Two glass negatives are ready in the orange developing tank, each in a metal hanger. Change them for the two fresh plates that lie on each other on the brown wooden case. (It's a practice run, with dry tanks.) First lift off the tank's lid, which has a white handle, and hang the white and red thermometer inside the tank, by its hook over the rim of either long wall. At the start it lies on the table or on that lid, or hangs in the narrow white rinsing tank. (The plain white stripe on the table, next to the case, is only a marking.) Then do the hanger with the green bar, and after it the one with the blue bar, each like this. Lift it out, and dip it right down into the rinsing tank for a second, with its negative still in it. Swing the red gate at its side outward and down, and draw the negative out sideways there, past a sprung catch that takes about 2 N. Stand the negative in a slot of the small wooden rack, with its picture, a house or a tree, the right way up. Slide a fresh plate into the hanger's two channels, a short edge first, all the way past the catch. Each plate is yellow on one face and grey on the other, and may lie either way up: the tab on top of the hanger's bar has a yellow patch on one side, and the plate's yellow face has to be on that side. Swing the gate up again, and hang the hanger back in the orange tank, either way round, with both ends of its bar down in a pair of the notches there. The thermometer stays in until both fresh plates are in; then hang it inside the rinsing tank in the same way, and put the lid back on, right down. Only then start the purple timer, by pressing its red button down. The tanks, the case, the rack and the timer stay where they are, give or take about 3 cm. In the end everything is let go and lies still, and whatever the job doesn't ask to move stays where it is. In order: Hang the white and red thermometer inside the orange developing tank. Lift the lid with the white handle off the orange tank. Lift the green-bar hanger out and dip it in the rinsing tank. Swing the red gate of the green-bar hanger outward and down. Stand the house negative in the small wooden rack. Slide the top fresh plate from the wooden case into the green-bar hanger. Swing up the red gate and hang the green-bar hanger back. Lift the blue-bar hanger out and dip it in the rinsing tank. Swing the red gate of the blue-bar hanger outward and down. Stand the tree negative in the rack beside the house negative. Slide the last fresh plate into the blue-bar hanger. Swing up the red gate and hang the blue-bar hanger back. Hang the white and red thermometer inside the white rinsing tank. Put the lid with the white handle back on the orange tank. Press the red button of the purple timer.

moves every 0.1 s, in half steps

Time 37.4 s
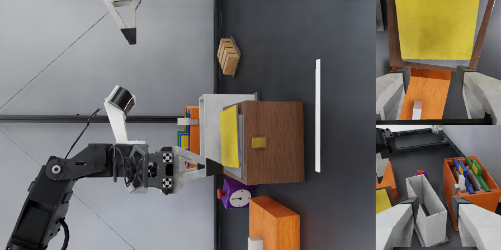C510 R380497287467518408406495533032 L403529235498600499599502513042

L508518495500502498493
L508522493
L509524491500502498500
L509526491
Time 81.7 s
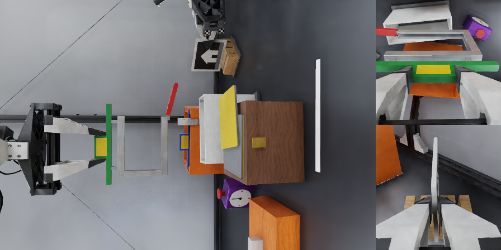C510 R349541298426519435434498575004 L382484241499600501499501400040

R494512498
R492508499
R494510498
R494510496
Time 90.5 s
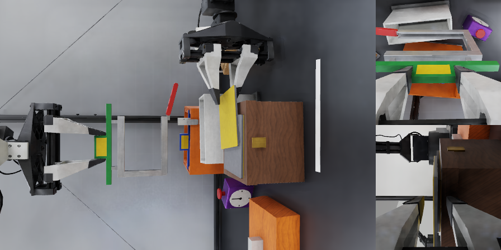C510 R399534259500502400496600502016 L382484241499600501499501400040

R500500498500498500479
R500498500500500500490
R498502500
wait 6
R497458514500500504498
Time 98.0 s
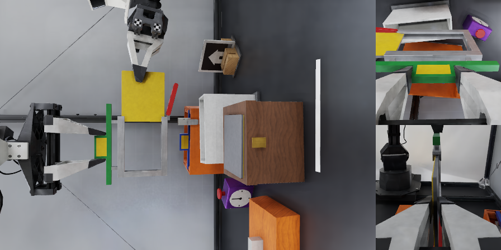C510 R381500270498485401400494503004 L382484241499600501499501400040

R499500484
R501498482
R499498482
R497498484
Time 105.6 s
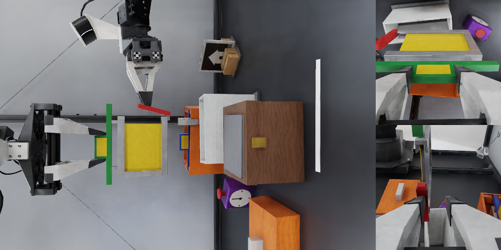C510 R377503259496508400400492503020 L382485241499600501499501400040

R501492482
R501494482
R501498484
R501504490
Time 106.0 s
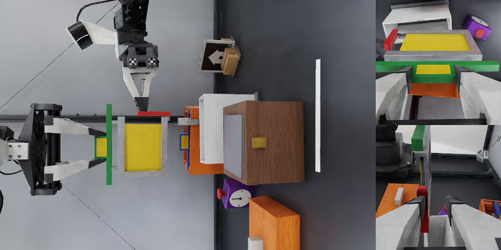C510 R377502256496507400400492503020 L382485241499600500499500400040

R500504494
R502504494
R502504496
R500504496
R502504496
R502504496
R502504496
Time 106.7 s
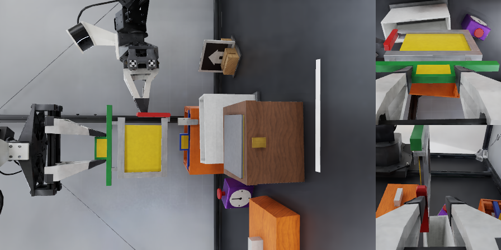C510 R376502256496507400400493504020 L381485240499600500499500400040

R504504498
hold
R504500528 L504500504
R504498558
R501498578
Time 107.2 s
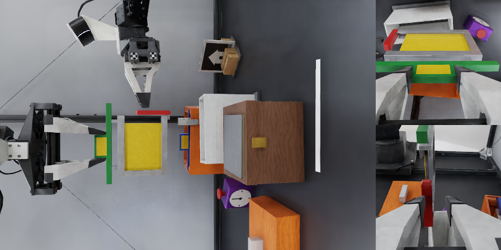C510 R378502260497508400400493502020 L382485241500600501499501400040

R492496587 L470504498500502504490
R494496589 L436504496501504510490
R498498590 L412506496501506516490
R500500562 L425510495499502512490
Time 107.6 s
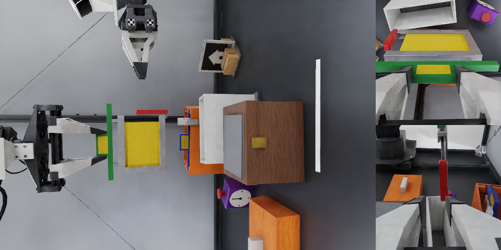C510 R377501273496507400400493503020 L374484241494600503494503400040

R500502562 L425510495499502512490
R503502570 L422512497499504514490
R500502586 L408512498499506516490
R498504564 L427510495499500510490
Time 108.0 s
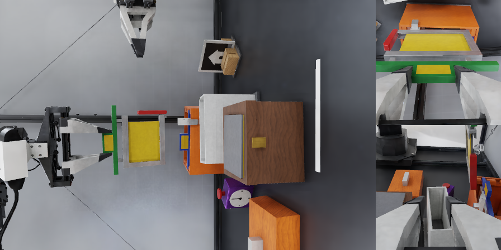C510 R377500282497507400400493503020 L365485242488599504490503401040

R502506562 L425510493499500510490
R505506568 L421510495499504514490
R501506578 L414512498499506514490
R500506562 L427510493499502512490
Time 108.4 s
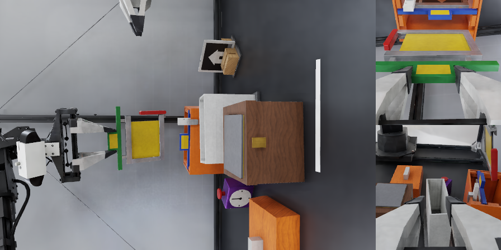C510 R376500294496507400400492503020 L352487242481598506486503401040

R505508536 L449524492498498502490
R507510516 L468534494498498494490
R507508510 L476542496497500492490
R505510508 L482532495496500494490
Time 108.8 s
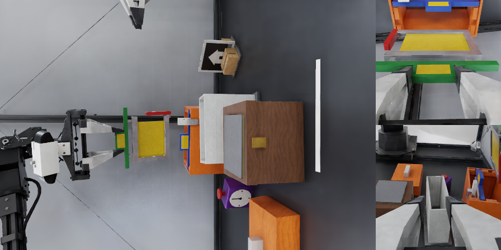C510 R376500296497507400400492503020 L348490242482598506486504401040

R505510508 L483530493496498494490
R503510508 L485530493495498492490
R501506508 L485528491496498494490
R500504504 L483526489496498494490
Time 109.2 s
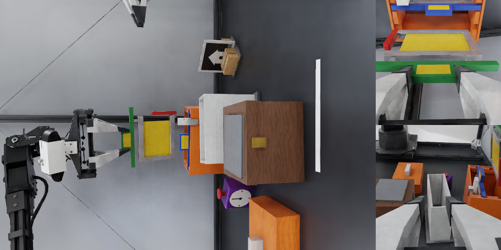C510 R377501297496507400400493503020 L347493242485599506486504401040

L483528491496498494490
L483528491496498494490
L483524491496498494490
L485520491
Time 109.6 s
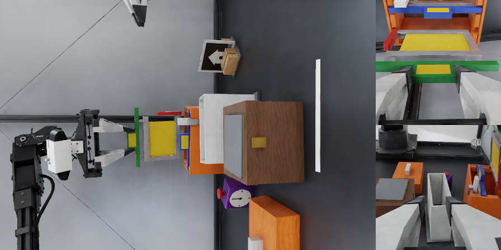C510 R377501297496507400400493503020 L346496242488599505486503401040

L489514491
L489508491
L489504493
L491506491
L489506491
L491504493
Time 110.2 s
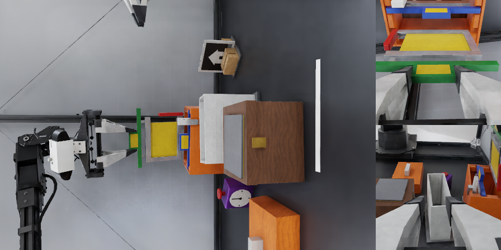C510 R377501297496507400400493503020 L345497241489599504486503401040

L494504494
L498502498
L500500500
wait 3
L500508500
L500514500
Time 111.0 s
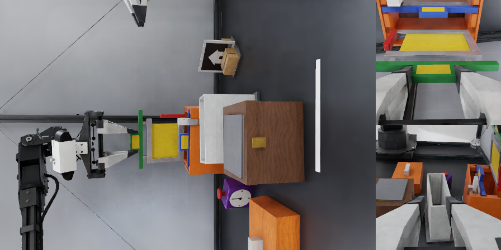C510 R377501297496507400400493503020 L344499241489599503487502401040

L500524500
L500522498500498502490
L502522498
L502518498
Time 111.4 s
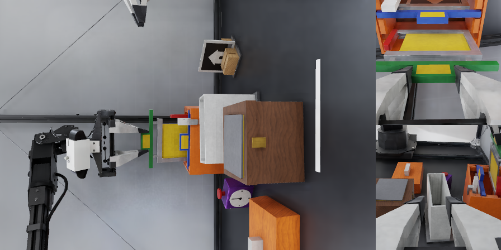C510 R377501297496507400400493503020 L344505241489599502486500401040

L492532501499498492490
L482546501499498482490
L480548499499498480490
L482552497499498484490
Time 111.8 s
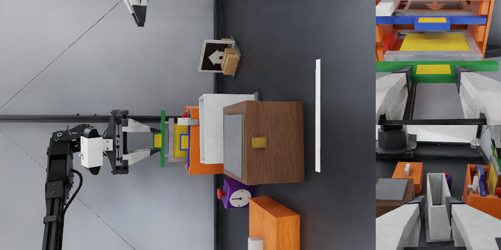C510 R377501297496507400400493503020 L342512241497600501487501401039

L490548503499500490490
L494548506499500492490
L496544504500500494490
L496536502500500494490
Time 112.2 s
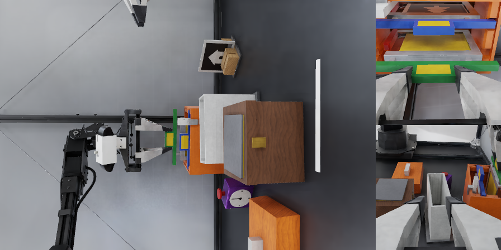C510 R377501297496507400400493503020 L340519242501600501487501401039

L500530500
L502524500
L502522498
L502522498
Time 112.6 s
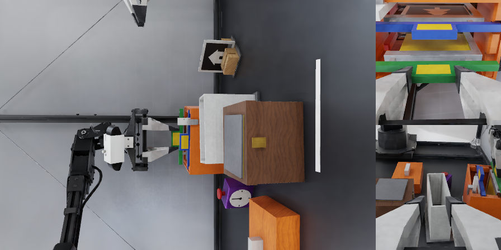C510 R377501297496507400400493503020 L340523242502600501487501401039

L504522498
L502522496
L502520496
L502512498
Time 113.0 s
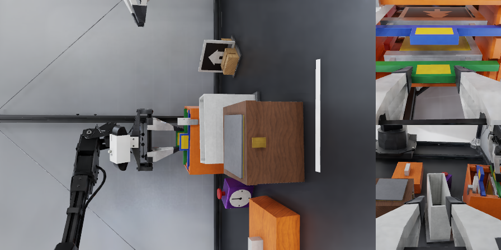C510 R377501297496507400400493503020 L340526242502600501487501401040

L502508498
L502504496
L504504496
L502506496
L502502498
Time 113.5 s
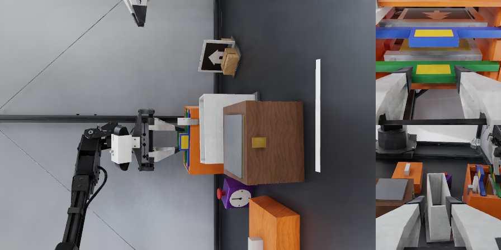C510 R377501297496507400400493503020 L340527242503600500487501401040

hold
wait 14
L500498500500500500514
L502500500500500500511
L502500500500500500509
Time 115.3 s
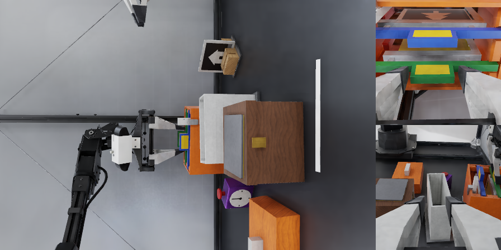C510 R377501297496507400400493503020 L340527242503600500488501401049

hold
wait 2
L504454500500498500500
L506406502500494500500
L526414498502478500500
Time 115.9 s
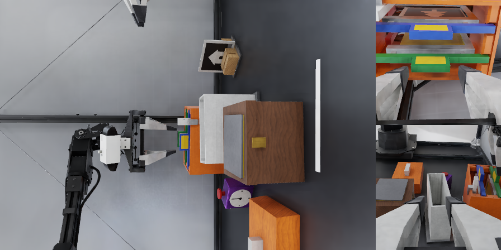C510 R377501297496507400400493503020 L341520241504600499491500400049

L548446497502464502500
L564474496502458502500
L570482497504458504500
L570486495504456504500
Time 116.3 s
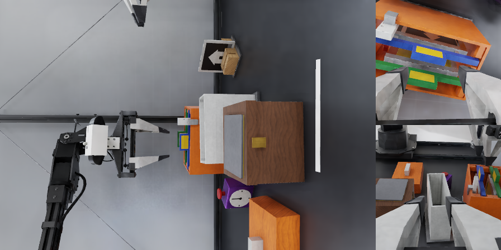C510 R377501297496507400400493503020 L349516239504600499515499401049

L568488493504456502500
L566490491502456502500
L566492491502456502500
L566492493502456502500
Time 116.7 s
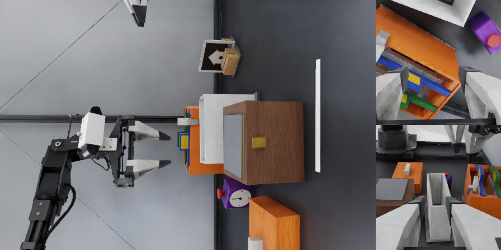C510 R377501297496507400400493503020 L362515237503600500546499411049

L566492493502458502500
L566494493502458502500
L566494493502456502500
L566494493502456502500
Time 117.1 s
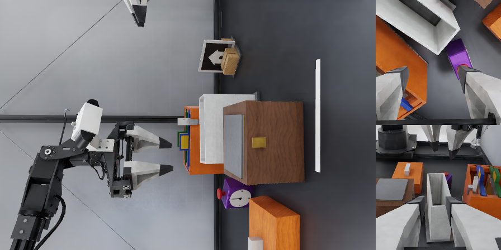C510 R377501297496507400400493503020 L374515235502600500570499429049

L566496493502456502500
L566496493502458502500
L564496494502458502500
L564498494502456502500
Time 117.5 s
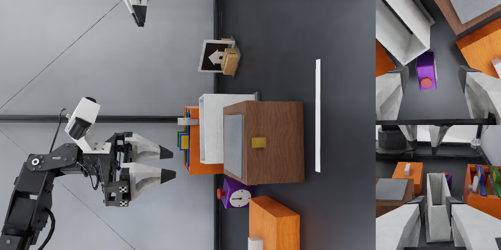C510 R377501297496507400400493503020 L384515233501600500586499448049

L566500493502456502500
L566500493502458502500
L566500493502458502500
L566512495502456502500
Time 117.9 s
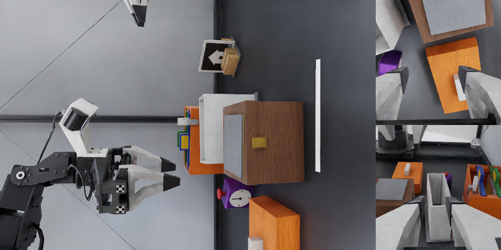C510 R377501297496507400400493503020 L396515231500600500598501479049

L564524496500458502500
L540520499500474502500
L520528501500490502500
L506536504502496502500
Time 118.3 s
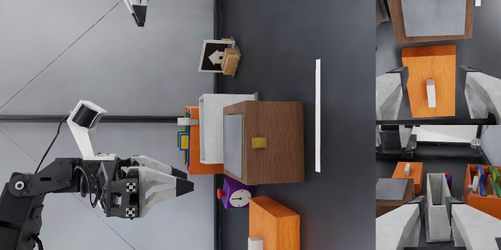C510 R377501297496507400400493503020 L403518230499600500600501494049

L502540504
L502538506500496500500
L502534506
L502534506
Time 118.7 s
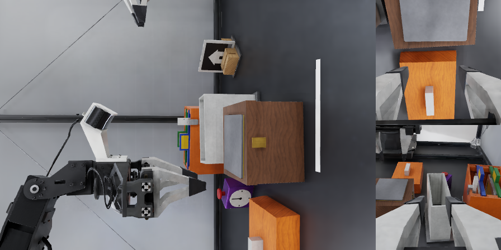C510 R377501297496507400400493503020 L403523230498600501600502496049

L504534504
L502534504
L504534506
L504534506498498500500
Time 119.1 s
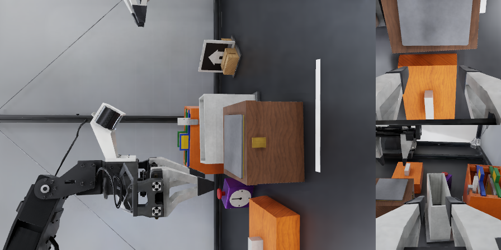C510 R377501297496507400400493503020 L403526230498600502600502497049

L504530504
L504524504
L504518504
L502518504
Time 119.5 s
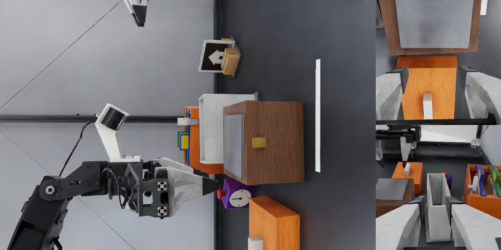C510 R377501297496507400400493503020 L404527230498600502600502497049

L502516504
L502512504
L502504504
hold
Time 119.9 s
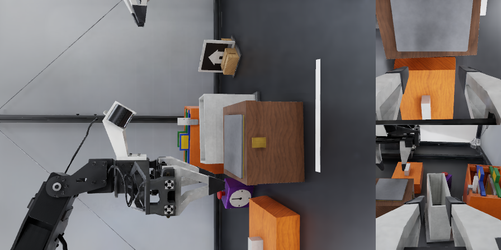C510 R377501297496507400400493503020 L404529230499600500600501497049

hold
L498496504
L498498504
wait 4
L498508500
L498516500
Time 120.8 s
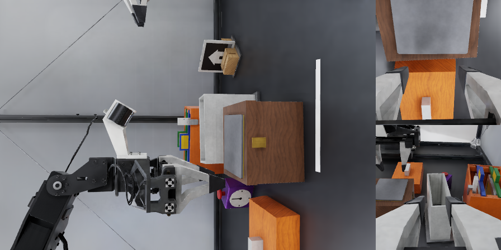C510 R377501297496507400400493503020 L404529231499600501600501497049

L498520498
L500516494
L499518492
L499520492
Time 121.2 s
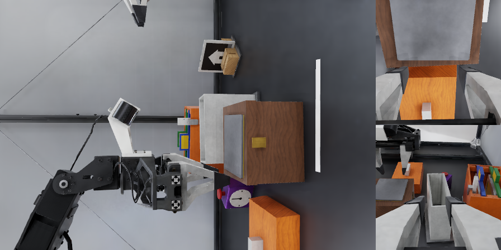C510 R377501297496507400400493503020 L404531231498600502600502497049

L499522492
L499522490
L499516492
L499510490
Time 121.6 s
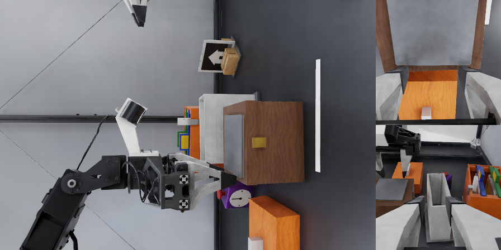C510 R377501297496507400400493503020 L404533232498600502600502497049

L499508490
L499506490
L499506490
L499508490
L500504494
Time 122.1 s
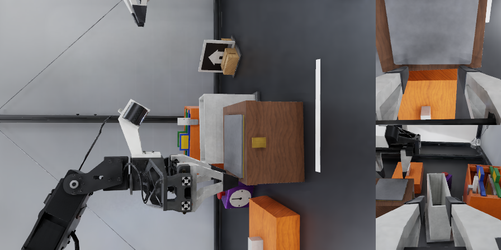C510 R377501297496507400400493503020 L404534231499600501600501497049

L498502496
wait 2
L500500506
L501502512
L500500526
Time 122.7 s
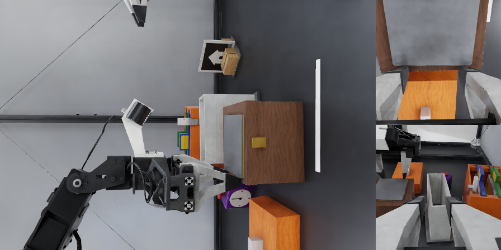C510 R377501297496507400400493503020 L404535231499600500600501497049

L501496538
L501496540
L503496536
L504496532
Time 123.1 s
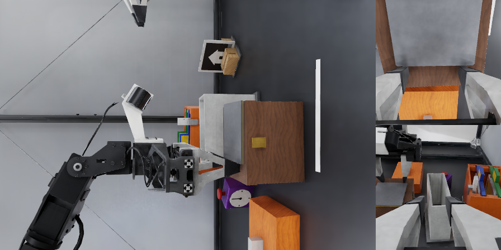C510 R377501297496508400400493503020 L403535236499600500600501498049

L506498522
L505498520
L506498522
L506496524
